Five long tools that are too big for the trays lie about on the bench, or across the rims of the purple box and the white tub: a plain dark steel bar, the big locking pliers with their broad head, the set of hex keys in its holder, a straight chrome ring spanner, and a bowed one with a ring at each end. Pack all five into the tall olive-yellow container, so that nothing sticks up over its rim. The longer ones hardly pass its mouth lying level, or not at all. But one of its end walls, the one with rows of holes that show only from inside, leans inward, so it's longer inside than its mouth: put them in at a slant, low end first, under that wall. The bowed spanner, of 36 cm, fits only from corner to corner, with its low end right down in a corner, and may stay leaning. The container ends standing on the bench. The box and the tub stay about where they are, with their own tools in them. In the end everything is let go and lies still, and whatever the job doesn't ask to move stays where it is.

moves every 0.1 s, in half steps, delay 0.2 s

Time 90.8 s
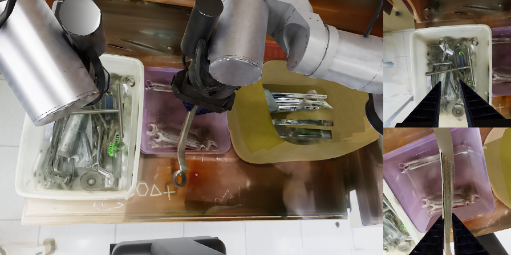C570 R537650300503600503595498469015e597568284 L479636303501595533600500499034e433557238

R532458498512534493490
R544454502514534493490
R552452505514532491490
R558456507512526491490e534450504
R562460509510522493490e536446502
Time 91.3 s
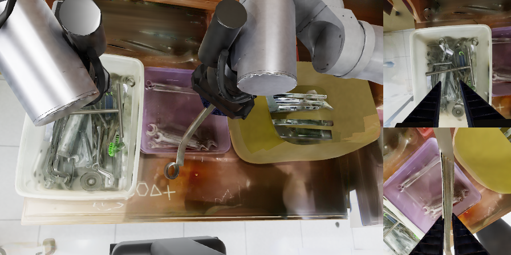C570 R545640299511599511580497440015e603562285 L479636303501595533600500499034e433557238

R562466511510518493490
R562472511508512492490
R566476511506510492490
R569478513504510492490e544460492
R546486508502506496490e528462491
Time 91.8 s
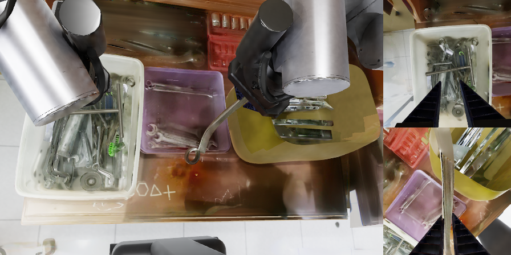C570 R561631301520597516568498427015e612553285 L479636303501595533600500499034e433557238

R547484512504506496490
R560480511504508494490
R571476514506510492490
R546484508504506496490
R546486508504506496490e527468485
